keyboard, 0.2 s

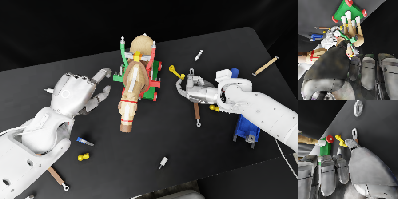R 142 700 340, -36 31 88, 92 -4 39, 27, tips -40 -83 194, -37 -115 194, -18 -80 94, 2 -81 88, 23 -81 82. L -123 524 244, 43 67 61, 10 -70 70, 26, tips -40 82 194, -39 116 194, -17 77 97, 3 78 91, 24 78 85. Camera 727, 0 94 34, 100 0 0

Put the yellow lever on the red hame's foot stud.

R> a3 f3 w8 x3 thumb 1 -1 0 L> z3
